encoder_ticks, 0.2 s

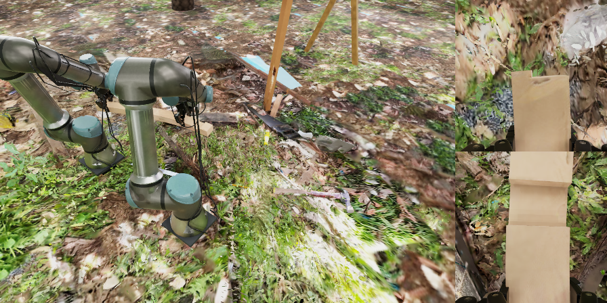R joints 122 -73 110 -134 -92 -68, 416 101 144, 11 3 -99, -98 -17 -12, 59. L joints 114 -103 143 -136 -91 91, 252 560 140, 12 3 -99, 91 40 12, 51. Camera -418 -825 1040, 59 45 -67, 61 -79 0
3438,1221,3300,525,998,1276,59,3347,872,3672,502,1011,3080,51

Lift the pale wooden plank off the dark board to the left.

3466,1211,3314,523,993,1321,19,3387,887,3664,496,1005,3137,11
